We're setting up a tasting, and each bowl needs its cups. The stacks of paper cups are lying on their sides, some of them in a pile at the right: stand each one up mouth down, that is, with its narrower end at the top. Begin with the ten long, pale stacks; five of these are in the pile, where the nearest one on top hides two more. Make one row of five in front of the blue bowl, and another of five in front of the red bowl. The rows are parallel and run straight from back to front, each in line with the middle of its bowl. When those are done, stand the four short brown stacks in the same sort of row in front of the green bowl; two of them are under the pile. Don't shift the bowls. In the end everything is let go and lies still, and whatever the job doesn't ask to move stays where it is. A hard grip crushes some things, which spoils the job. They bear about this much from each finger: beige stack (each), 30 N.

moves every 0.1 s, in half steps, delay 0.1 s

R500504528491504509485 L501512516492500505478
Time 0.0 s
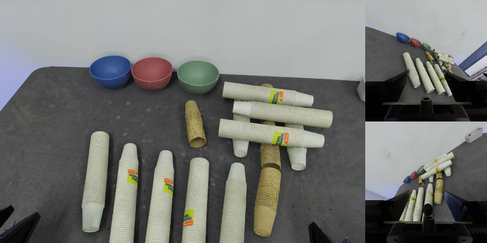C547 R558606287484526595579561496088 L437607295547522585581452467088

R500508556479510518485 L505522534483498507478
R500504572478514522492 L506524544481496512487
R500496576482518522500 L504518546485496511500
R500498576484520523500 L502518548485496513500
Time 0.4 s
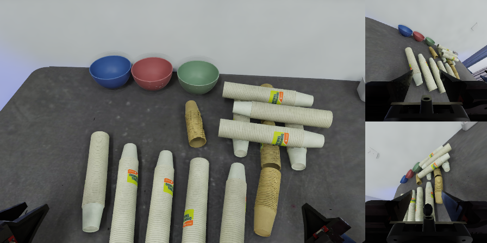C547 R558609299486540591571568480074 L438613302544536582584452475067

R500502576484520523500 L504518546485498513500
R500506576486520521500 L506518546485498513500
R498506574486522521500 L507520544485496511500
R498508574486522521500 L507520544485496511500
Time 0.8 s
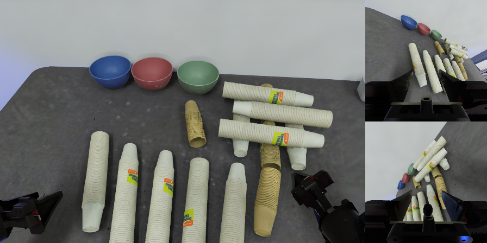C547 R557611313491550586557573463074 L439618310540550577588456483067

R498510574486522521500 L507518542485496511500
R496516575485522519500 L507520542483496511500
R496518575485524519500 L507522542481496512500
R497516562489522517500 L505522534483496509500
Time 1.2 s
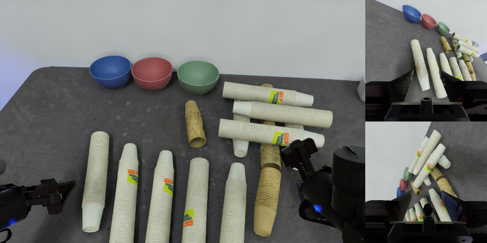C547 R556615327495558581542575449074 L440622317534562571592461489067

R499520562489524519500 L507522532481496510500
R499524568488526521500 L507524534479494512500
R498520556489522517500 L506522530483494509500
R498522554489524519500 L504524528479494512500
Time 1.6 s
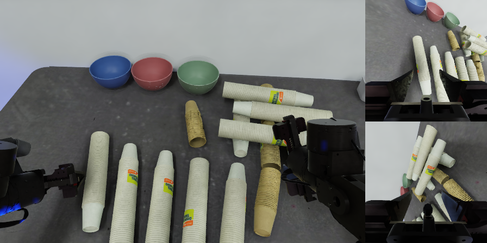C547 R556618340499562578524576440074 L442626323528572564594466496067

R497524562488528521500 L505524534475492514500
R500522544489520515500 L502518524481494512500
R499520534491520515500 L501518516483494509500
R499520538493522517500 L503518518481494510500
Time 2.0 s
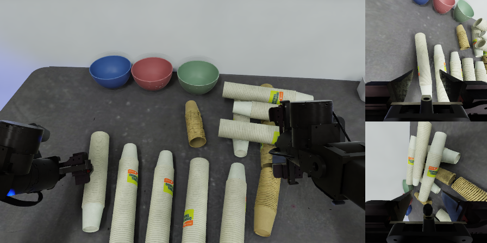C547 R555620349502566575507575434074 L443629329521581555596472503067

R500524548493528519500 L504524524477492514500
R500524546491526519500 L502524522477490516500
R499522536493522515500 L499522514481492514500
R500524526495518510500 L497522508487494509500
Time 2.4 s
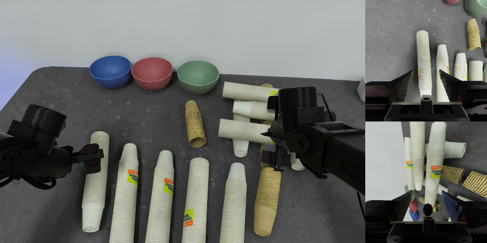C547 R555622358505568573488573432074 L444632334513588546597480511067

R502524522494514506500 L498522506491496507500
R502524520496510506500 L498520506493496507500
R503520516496508504500 L500516504492498505500
R503520514496508502500 L498514504494498504500
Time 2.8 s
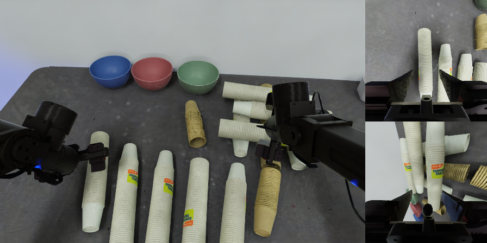C547 R555625362506569572480571433074 L444635335510590542598483513067

R503518514496508502500 L498514504494498504500
R505520512496508502500 L498514504494498504500
R503520512496506502500 L500514502494498504500
R505518508496504500500 L500512500496498504500
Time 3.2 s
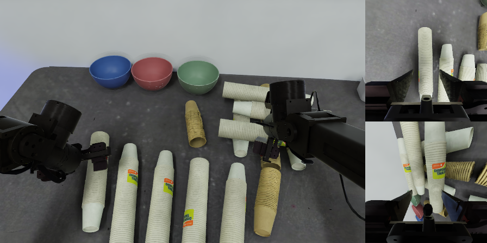C547 R555626365506570572476571434074 L444637336508591540598485514067

R504514502 L498508500
R504512500 L496506500
R502514500 L496506500
R504514500 L498506500
R504514500 L498506500
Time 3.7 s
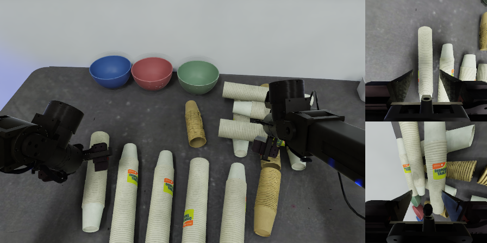C547 R555627365506570571475570433074 L444637336507591540598486515067

R504510500 L498504498
R502504500
hold
hold
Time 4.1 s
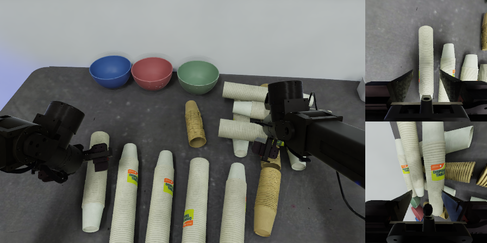C547 R555628365507571570475570433074 L444638336507592539598487515067

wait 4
R499502486490492501500
R496504474480482504500
R493504464474474504500
R493502462472472506500
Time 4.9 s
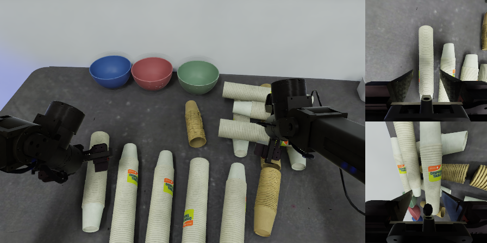C547 R556629361501577563480562424074 L444638336507592539598487515067

R493520489482482503500 L502524506
R495540514492492503500 L505546510
R494554527 L505558512
R496546530 L507554513
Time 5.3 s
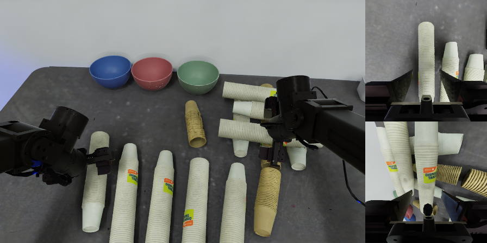C547 R555635362496583556484555418074 L445645336506592538598487515067

R498528528 L505540516
R500520522 L505530512
R497510514502498500491 L503518508502500498491
R497506510502498500491 L500512504500500500491
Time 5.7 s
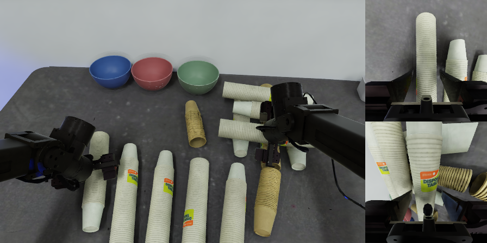C547 R555640366496582556484555418070 L445651338506592539598487515063

R498502504502498502482 L500506502500500500482
R498500502502498502482 L500502500500500500482
R498500502500498500482 L500500502502500500482
R498502498500498500482 L500500502502500500485
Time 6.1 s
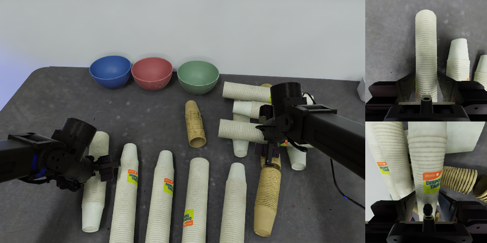C547 R555640367496582557484556419050 L446652338506592538598487515047

R498484498500498500484 L500482502502500500487
R498466498500498500485 L500464502502500498488
R498438496500498500491 L500436500500500500491
R498412500502500502491 L500418502
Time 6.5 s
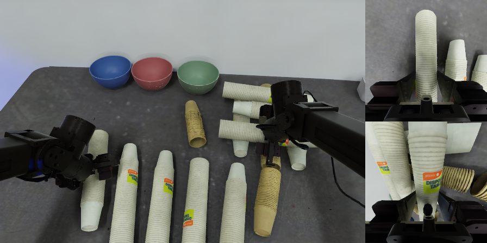C547 R555637366496583556485554417049 L446646339506592538598487515046

R498434502504500502491 L500446498
R496470500 L498480494
R496496498 L498500494
R496498500
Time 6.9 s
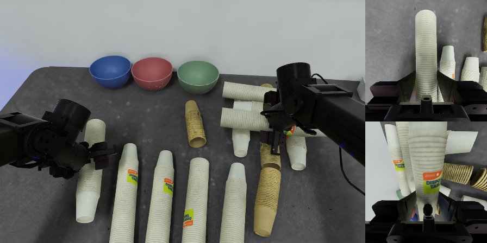C547 R555629366495582557485556418049 L445640339506592538598487515047

R496496502
R496496502
R496496502
R498496502
R498496502
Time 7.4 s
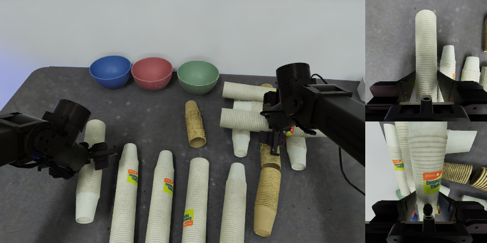C547 R555629366495582557485556418049 L445640338506592538598487515047

R500496502
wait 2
R493488507502496496490 L502488506500496494490
R485478509504492494490 L505476512499492490490
R463480517505480486490 L510470525496482480490
R450490522506472477490 L511472531492474475490
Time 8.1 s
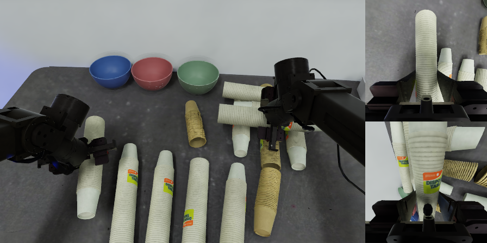C547 R552624369494580560491559420049 L446635341509592539596482520047

R442498525508470473490 L511480533490470471490
R442502527510470473490 L511484533487470469490
R444500529512470473490 L511486535487470469490
R444496531514470473490 L511486535487470467490
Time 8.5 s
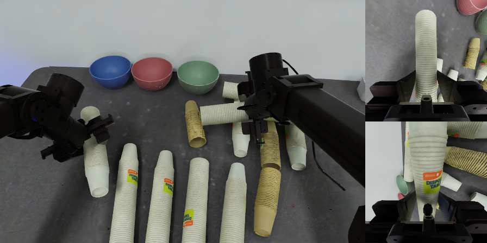C547 R539624374493577563516563424049 L448631349519591537585466539047

R442496531516470473490 L509486535487470467490
R440496531518470472490 L509486537487470467490
R440496531518472472490 L507486538487470467490
R438494531520472472490 L507488538485470467490
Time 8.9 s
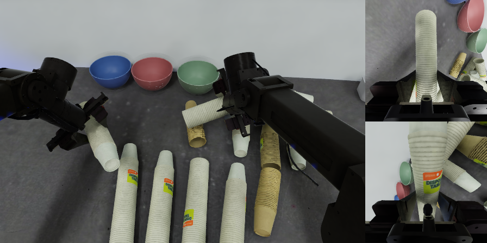C547 R527623379491572569539566436049 L449627357529588536568454557047

R438494531522472472490 L505488538485472467490
R438494529522474472490 L503488540485472467490
R440494529524474472490 L501488540485472467490
R438496529524474470490 L499490540485472465490
